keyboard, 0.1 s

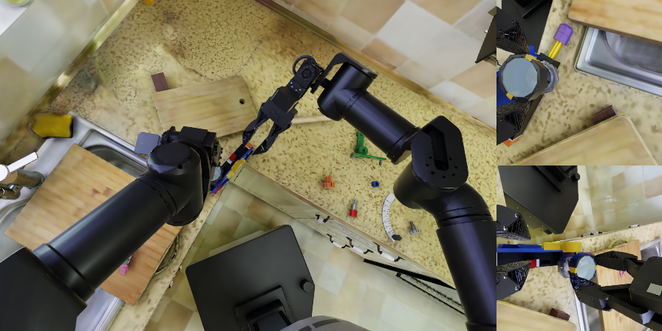R 104 688 188, -46 70 -55, -77 1 64, 27. L -4 703 118, 13 99 -2, 17 0 98, 59. Camera 799, 14 97 19, 99 -14 0

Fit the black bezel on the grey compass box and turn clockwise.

R> x1 L> f1 x41
